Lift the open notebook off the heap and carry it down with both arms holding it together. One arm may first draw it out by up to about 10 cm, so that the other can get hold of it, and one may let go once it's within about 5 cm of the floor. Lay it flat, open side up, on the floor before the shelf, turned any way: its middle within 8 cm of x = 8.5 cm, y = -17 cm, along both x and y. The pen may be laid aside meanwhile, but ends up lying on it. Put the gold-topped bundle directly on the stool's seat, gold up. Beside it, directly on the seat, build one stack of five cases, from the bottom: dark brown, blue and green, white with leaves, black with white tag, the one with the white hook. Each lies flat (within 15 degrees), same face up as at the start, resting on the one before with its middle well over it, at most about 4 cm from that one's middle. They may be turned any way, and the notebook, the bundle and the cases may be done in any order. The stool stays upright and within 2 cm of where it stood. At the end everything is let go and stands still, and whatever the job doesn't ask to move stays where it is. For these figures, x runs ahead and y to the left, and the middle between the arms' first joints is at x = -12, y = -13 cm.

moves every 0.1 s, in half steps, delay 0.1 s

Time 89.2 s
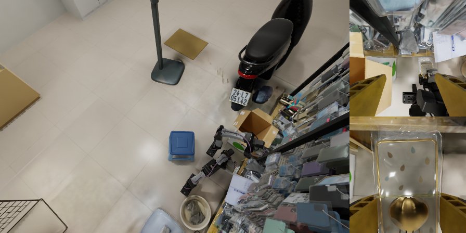C565 R630947320532591475448494415081 L668874335536589474440500420094

R466392498509458496490 L492542486482472509500
R459396498509456498490 L490542480475464506500
R448416491507454502490 L490542477469458506500
R438430484504454505490 L495540474466454505500
R433438478503454508490 L498538471465452504500
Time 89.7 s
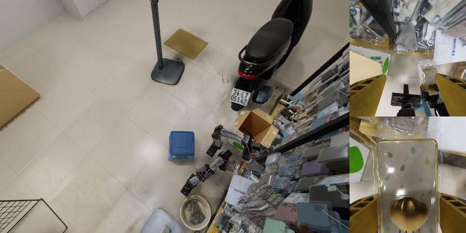C565 R623929317540590485470498405081 L664887333533590472458488410094

R435436476505454506490 L502540469466452505500
R436436478506454505490 L500540470465450506500
R435438476506454505490 L503538470464450505500
R435442476506456505490 L502540473464450505500
R433444478506454505490 L502538473465450504500
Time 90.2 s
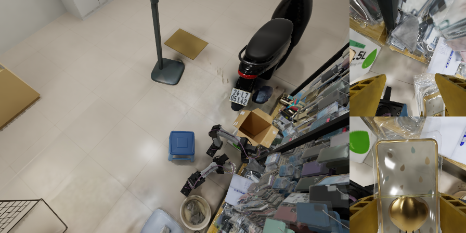C565 R610916310542591495494497400081 L661900329535588468486471405094

R428448484506452505490 L504538472466450505500
R423450490505450506490 L506538471466450505500
R415454504505448506490 L508540474466448505500
R412460513506446508490 L508540477466448505500
R409468528506444508490 L508542477466448505500
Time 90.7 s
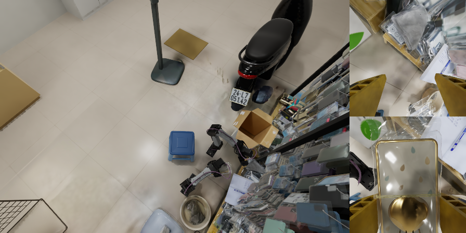C565 R597906305542590505520496402081 L659912324538585464515456412094

R406474541506444508490 L508544474465448504500
R407482552508446507490 L508548474467448502500
R409486556509450508490 L510552473468448504500
R414490559509454508490 L515552474468450501500
R418490561508458507490 L518554474470452500500
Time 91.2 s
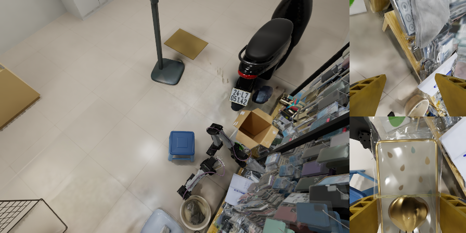C565 R580902313537591517551496414081 L656926320542583462541446427094

R418490564508460507490 L518558474473456500500
R421488562509462506490 L517558472473458500500
R424486559511466504490 L520548473474460499500
R428484561511468504490 L519542476474464499500
R430484563511470504490 L522518479479472496500
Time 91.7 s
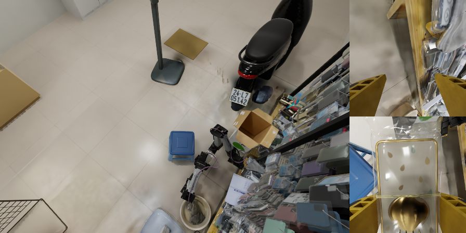C565 R563903323528592526575496434081 L655942317545582463559442443094

R429484566511470504490 L521502484484482492500
R432480569511470504490 L530496480488488491500
R431476574514468505490 L533506478494492492500
R432476579516468505490 L538518474498494497500
R430478583516468505490 L546514468496496495500
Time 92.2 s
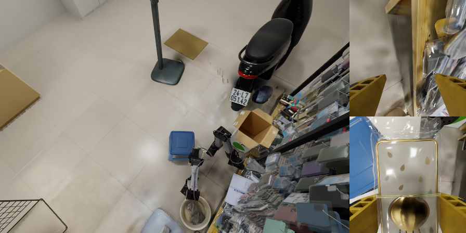C565 R549904332521593529589495454081 L657947314547580463562440450094

R428478584516466505490 L551502462494496492500
R426476585516466508490 L553494460493498490500
R424476585516464508490 L545492466493498490500
R419476586516462508490 L538494474494498492500
R414478585516458511490 L528498484496500495500
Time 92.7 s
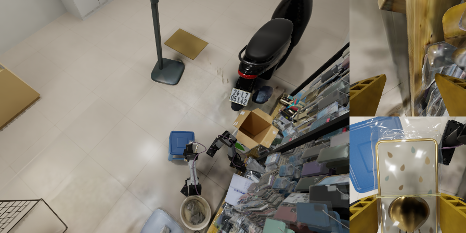C565 R537905344514593533597494475081 L663950309549579463562439452094

R412478583514458512490 L522500489
R410478583512456513490 L516504491
R407478582512456513490 L513508490
R404478582514454515490 L511512492
R403480580512454516490 L508514494
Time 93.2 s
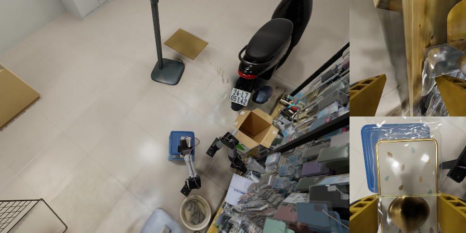C565 R523907355506593535600494499081 L665952307550578462562437453094

R403478580512454516490 L501518502
R403478580512454516490 L493522508
R399478578512452516490 L478522521
R399478576509452516490 L466522531507500502500
R414498562509460516490 L453520540508500504500
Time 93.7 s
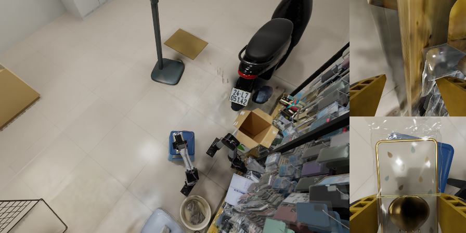C565 R510908367496594535597495524081 L666952307553574459559433455094

R430518547509468516490 L446520548509500506500
R453528528506478515490 L444520549510500507500
R464532519506486515490 L447520550510498507500
R469530516506490515490 L449520548510498507500
R469524516506492515490 L449518548510496507500
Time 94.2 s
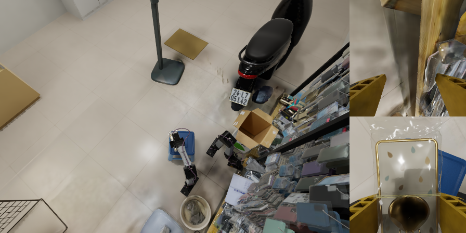C565 R505915371493593535594495533081 L657953313552574458559433454095

R469510518506492515490 L464506539509496506500
R471504514504492515490 L476494531509496506500
R473502510502492513490 L490482520508496504500
R473502510502492513490 L493478518508496504500
R474502509502492513490 L490476517508496504500
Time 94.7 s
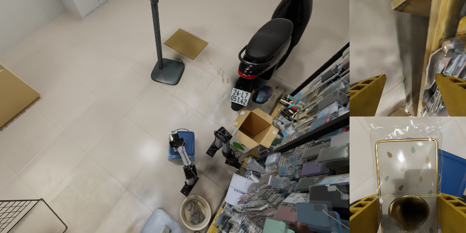C565 R505916372492592537594495533081 L652950317551576459560435454095

R473502508502492513490 L489472518507496502500
R473502508501492514514 L483466520507498502500
R476500505501492512514 L481464524507498502500
R481498504500494510511 L486476521510496503500
R489502498496496505500 L492490516510496503500
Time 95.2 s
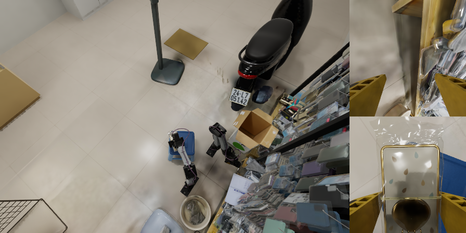C565 R502915374486591539593499536094 L649943319551575458559434455095

R497488492 L495502514511496504500
R500472490 L500502510507496502500
R502442483 L504496505
R506418478 L505494504
R511418474 L506492501
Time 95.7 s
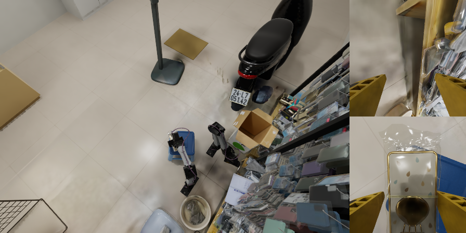C565 R501910374484591539593501537094 L648944321550578461561437453095

R516416468 L504494499
R518420461 L503496500
R518422461
R518428464
R519446468
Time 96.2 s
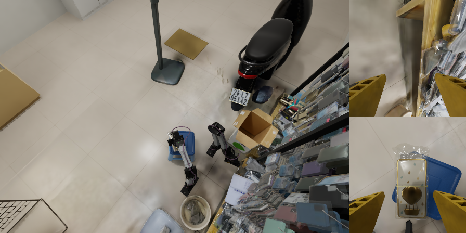C565 R501897372483591538593501537094 L649943321550578462562437453095

R517454470
R516458471
R515456474
R515456476
R516460478
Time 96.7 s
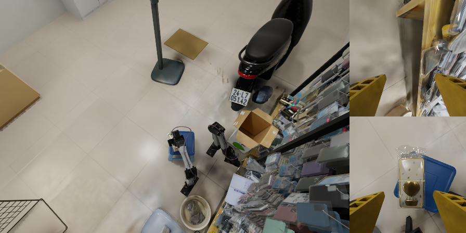C565 R502892370484591537593501538094 L649943321551578462561437453095

R514462479
R514464479
R513466480
R514474482
R512480483
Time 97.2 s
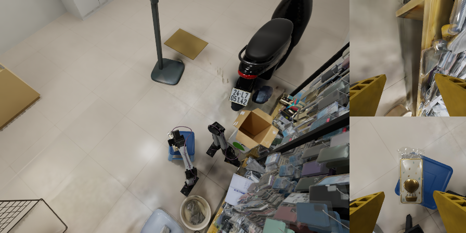C565 R502888369484591537593501538094 L649943321551577462561437453095

R512486486
R512486486
R510486487
R510484487
R510484490
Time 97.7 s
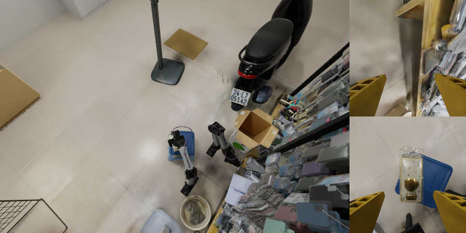C565 R502888368484592536593501538094 L649943321551577462561437453095

R510484493
R506488495
R505492496
R502496499
hold
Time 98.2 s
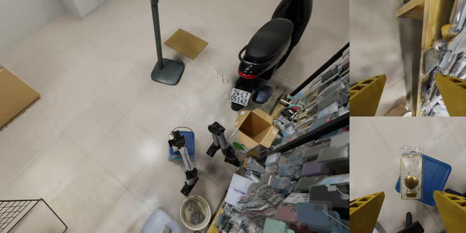C565 R503886367484592537593501538094 L649943321551577462561437453095

hold
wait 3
R518502501503506500500 L500496493496510495500
R538500501501510502500 L499492488492520493500
R563500498502516503500 L497488480487536490490
R579504496504520505500 L494490479485544486490
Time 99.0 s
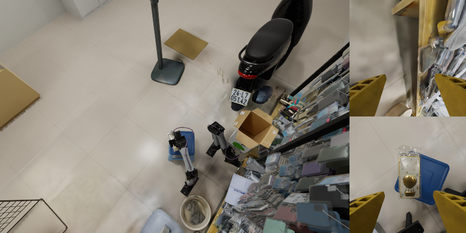C565 R508884367485591539594501533094 L649941319550574456556433452091

R582510489502518506500 L491492474484552485488
R579508488502516506500 L488488467482558483493
R573508488503516508500 L488480464478560481490
R569510486503514508500 L487478460477562480493
R567514480503514508500 L483478460477562480490
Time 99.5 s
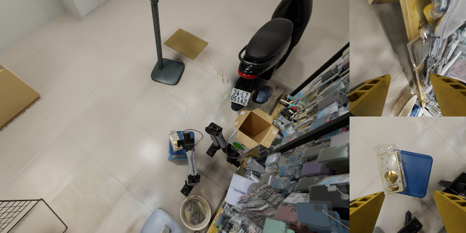C565 R527884363491590543599502517094 L650939316542565436536424446073

R566512478504514509500 L482478459477564480493
R565514474506516508500 L480474460474564479490
R564514472506516508500 L483470460473564478493
R562516469506516508500 L484464459471564474490
R560518470508516507500 L490454457470564473493
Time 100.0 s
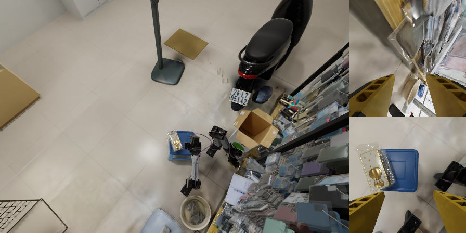C565 R543885356496588547600504501094 L648939312521555419514417447058

R556520468508514507500 L493452458468562471490
R546520471508512507500 L492454463471556474493
R534516479508508507500 L487464472474546479500
R524516485505506506500 L486472478478540484493
R519516488505504506500 L486478485482534486493
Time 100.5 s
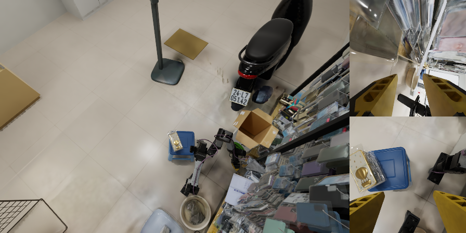C565 R554886349502586551599505488094 L648934307502542409490410458045

R516518491505504506500 L490482487484528489500
R512516493504502505500 L490484490487524492500
R509514496504500505500 L487490492488522497500
R508514497504500505500 L488492494490520500500
R508516497502500506500 L489492496491516502500
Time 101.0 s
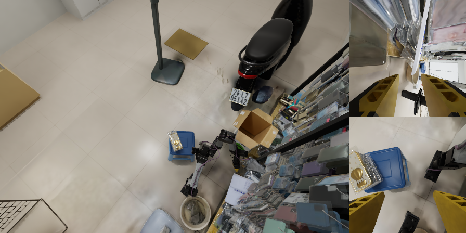C565 R558887345504585552598506483094 L648932304493537407479409465042

R501516502502498506500 L491490494489522498500
R496514505502498506500 L491488492488526497500
R495514506501496504500 L490490493489522498500
R495512506501496504500 L486492498491516502500
R495512506501496504500 L484496502494512505500
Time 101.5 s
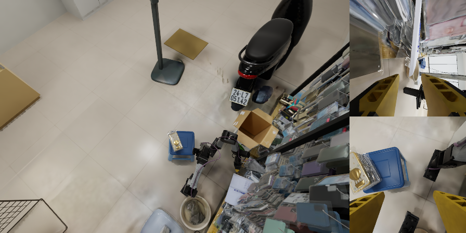C565 R559888345504585553598506482094 L648930303486534407471409471042

R496512508501496504500 L487498502495508506500
R495510506 L491498502495506506500
R496506505 L493498500495504506500
R498504504 L493498500496504505500
R500504503 L496498501
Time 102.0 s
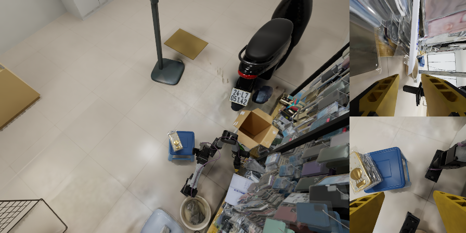C565 R558888345502584554598508484094 L647930303483532407472408474042

R501504502
R501504502
R503504500
R502504499
hold
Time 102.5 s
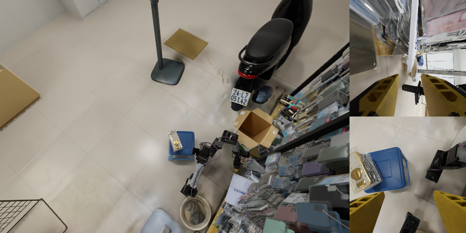C565 R559889346502585553598508484094 L647930303481531407473407475042

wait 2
R512506486501506502500 L498506484
R527510472503512500500 L495510466
R541514454506520501500 L494514455
R545508444510524500500 L494518452
R546506441513524500500 L500518457503492498500
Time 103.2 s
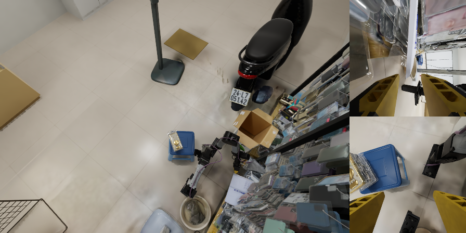C565 R565893339506585552596510473094 L645932298478530407473407476042

R546510441511524502500 L506514461502490496500
R542516443510524503500 L506510468502490496500
R541520444508524504500 L506510475500490497500
R538522444509524506496 L506506485500490497500
R539522446508524507500 L505504494500492497500
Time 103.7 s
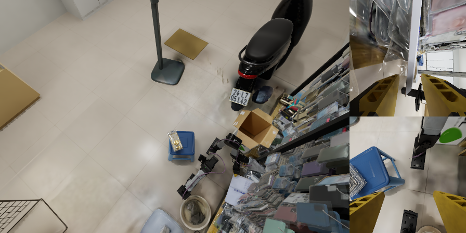C565 R576898325515584553587514453093 L644934292479531407474407475042

R538524447509524508494 L503502498500494497495
R538524447507524510500 L500504500502494499495
R536526445507524512495 L500506500502494499494
R535526446508524514500 L500506500503494498494
R535530446509524518494 L500506500502496499494
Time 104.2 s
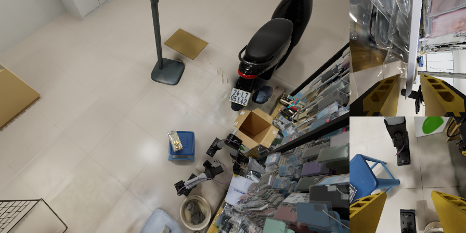C565 R586905312521584551572522434085 L645934291481531407474407474034

R532532446510524523500 L500502500502498499494
R531528444512524523494 L500500500499498498494
R528528444515524526500 L500500500500500500494
R521524442519524526494 L500500500500500500494
R518522441522526526495 L500500500500500500494
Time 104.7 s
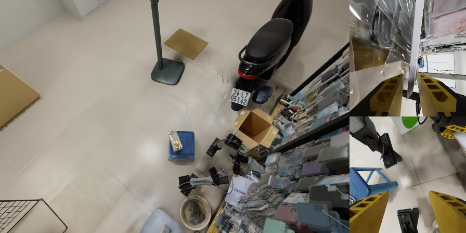C565 R595912297519584551551536422076 L645934291483531407473407474023

R516514441526526525494 L500500500500500500494
R517510442528526524494 L500500500500500500494
R516504441530528520494 L500500500500500500494
R514500439532530516494 L500500500500500500494
R509498438534532512494 L495494504500500500494
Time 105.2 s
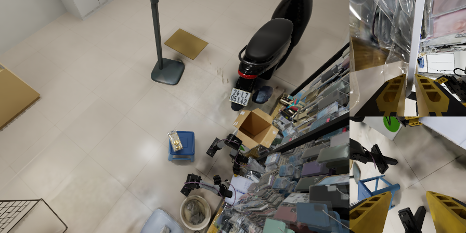C565 R600919281520579558524553419065 L645934291483532407473407474013

R508498437534532512494 L490488507500502500495
R503496438537532510494 L479490516501500502495
R503494438538532507494 L468498524504498502495
R498494437538534504494 L460508530505498504495
R496494438537534502495 L460508530505498504495
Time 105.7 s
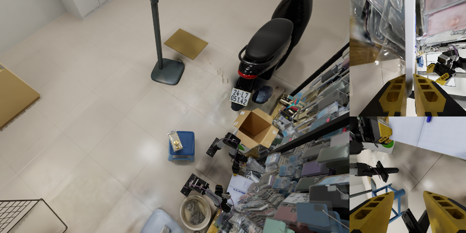C565 R601923264532569565499569427054 L641931294482530406472407476010

R493494438538536501494 L463510530505498504507
R492494436537536500495 L460512530505498504500
R492500439536534498494 L460512530506498505500
R492506446532530496500 L462510529505498504500
R496500468525520496500 L474508522505498504500
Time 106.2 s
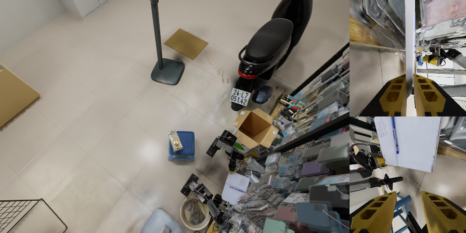C565 R599928247549558566481580443045 L634931299482529406472407476010

R500506480519512496500 L479508518505498504500
R506508485515508496500 L480508517505498504500
R509514486515508496500 L479510518505498504500
R509514486512508496500 L479510516505498504500
R508506487509506496500 L486510511505498504500
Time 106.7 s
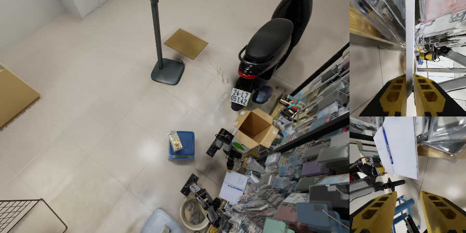C565 R599933243553553566478584451045 L630931301482529406471407476009

R508502491508504497500 L487510512505498504500
R508502494508502497500 L487510512506498505500
R508502497506502498500 L485510514506498505500
R508504497506502498500 L485510514506498505500
R508504497507502500500 L484512515506498505500
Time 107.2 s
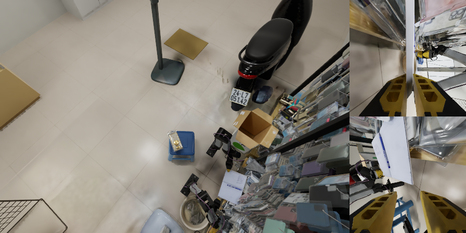C565 R599936241555552565479584450045 L628931303483530406471407476009

R507504500510502500500 L485512514506498505500
R506500501510502500500 L488512511506500505500
R504492502509502498500 L493512508506500505500
R504488502507502500500 L495512506506498505500
R504486502509502498500 L494512505505500504500
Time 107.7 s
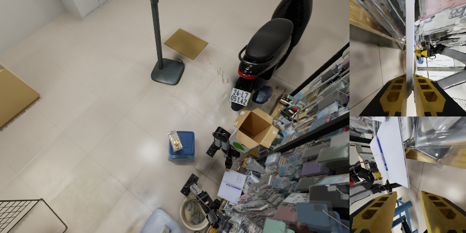C565 R600938241555552565479584451045 L627931303483530406471407476009

R504486502509502498500 L495512506505498504500
R502488503508502501500 L495512506505498504500
R500492507508502501500 L495510506505498504500
R498494507507500502500 L496510505504498505500
R499496506 L497510502
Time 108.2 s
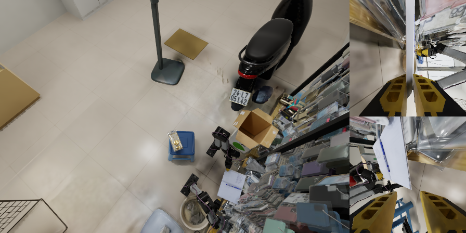C565 R600936241556550566479586453045 L627931304482530406471407476009

L498508501
L500506500
hold
hold
hold
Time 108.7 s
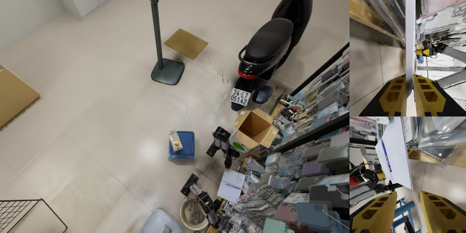C565 R600936241556549567478586454045 L626932304482531407473407475010

hold
hold
R504508512498502501500
R509516526498504501500
R516524535
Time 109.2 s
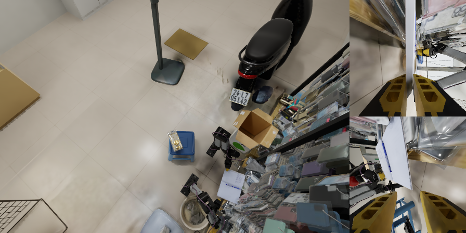C565 R600937242556549567477586455045 L626932304482531407473407475010

R526524541497506500500
R532518529494506495500
R534514519492506493500
R531512512492506493500
R531510512494506495500
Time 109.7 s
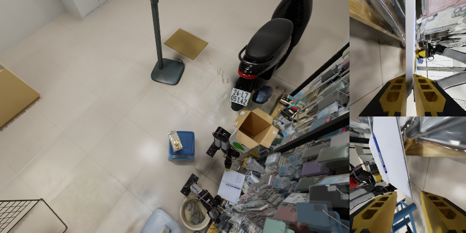C565 R604943250555549567476587456045 L626932304482531407473407475010

R526506511494504495500
R523502508494504495500
R517498502494504495500
R513494498494504492500
R512492496494502492495
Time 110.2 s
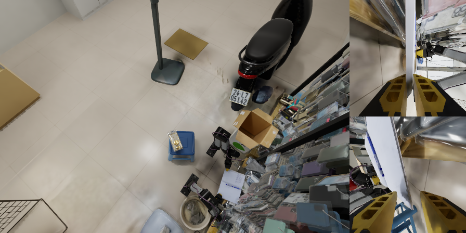C565 R606945253555550567474586457045 L626932304482531407473407475010

R512492496493502490495
R512492496491500492494
R512492496491500492494
R509492496492500493494
R509494496494500492494
